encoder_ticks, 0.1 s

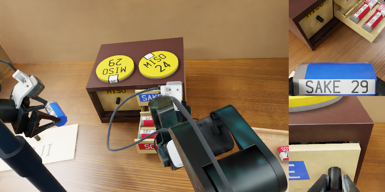R joints 31 92 31 42 27 8, 394 -105 139, 95 4 -30, 4 -100 0, 14. L joints 14 56 58 -61 39 48, 244 201 245, 54 -51 -67, -68 -73 1, 76. Camera -116 -201 700, 66 24 -71, 18 -97 -16
2397,3089,2396,2520,2356,2142,14,2209,2690,2710,1352,2487,2589,76

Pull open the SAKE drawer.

2458,2982,2304,2481,2428,2184,0,2209,2690,2710,1352,2487,2589,35
